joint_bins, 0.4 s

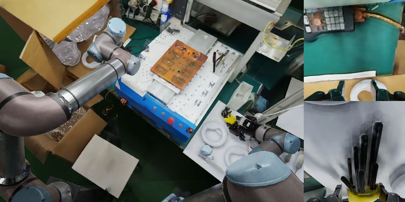R joints 48 -60 114 -143 -49 -91, 607 -433 26, 43 51 -75, -76 65 0, 65. L joints 72 -54 76 -114 -69 -81, 760 306 134, 16 34 -93, -90 43 1, 49. Camera 186 -100 994, 39 11 -91, 28 -96 0

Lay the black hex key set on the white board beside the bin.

127 127 127 131 129 127 241 128 128 128 128 128 128 142
